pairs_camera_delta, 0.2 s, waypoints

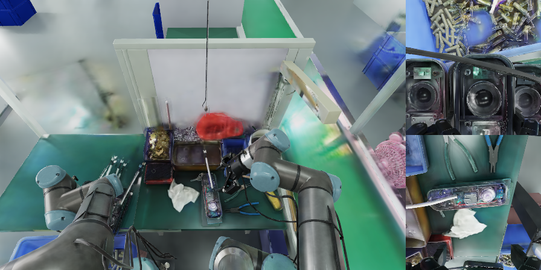R 62 179 835, -54 54 65, 2 78 -63, 88. L -480 321 907, 0 62 78, -99 -13 10, 74. Camera 980, 0 -63 -78

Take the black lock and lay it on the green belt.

R: position x=+0 y=+0 z=+0 | L: position x=+0 y=-11 z=-14 rotation rx=-0.1 ry=+0.0 rz=+0.0 grip=-23
